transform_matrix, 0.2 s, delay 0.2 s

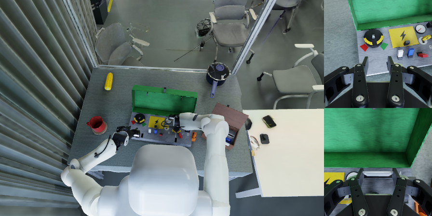R 528 -116 129, 58 -5 -82, -9 -100 0, 60. L 407 168 185, 60 -16 -78, -25 -97 0, 41. Camera -22 -19 1273, 47 2 -88, 5 -100 1
right matrix: 0.812 -0.089 0.577 0.528 -0.075 -0.996 -0.049 -0.116 0.579 -0.003 -0.815 0.129; gripper: 0.060
left matrix: 0.759 -0.252 0.600 0.407 -0.196 -0.968 -0.159 0.168 0.621 0.003 -0.784 0.185; gripper: 0.041

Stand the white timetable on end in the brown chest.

right matrix: 0.810 -0.095 0.579 0.526 -0.077 -0.995 -0.056 -0.122 0.581 0.000 -0.814 0.180; gripper: 0.019
left matrix: 0.760 -0.253 0.599 0.407 -0.195 -0.967 -0.161 0.168 0.620 0.005 -0.784 0.186
